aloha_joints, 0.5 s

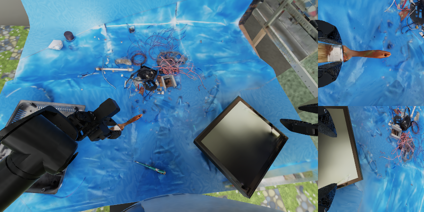R joints 27 -25 -46 -147 33 70 97, 270 -451 291, 53 19 -83, 39 -92 4, 92. L joints 0 45 -31 -129 1 70 -37, 319 164 61, 21 -36 -91, -87 -49 -1, 36. Camera 148 42 679, 40 -12 -91, -9 -99 9
[0.000, 0.787, -0.534, -2.257, 0.015, 1.215, -0.640, 0.39, 0.473, -0.442, -0.811, -2.562, 0.569, 1.220, 1.689, 1.00]

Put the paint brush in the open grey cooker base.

[0.095, 0.869, -0.399, -2.328, 0.068, 1.194, -0.673, 0.00, 0.473, -0.442, -0.811, -2.562, 0.569, 1.220, 1.689, 1.00]
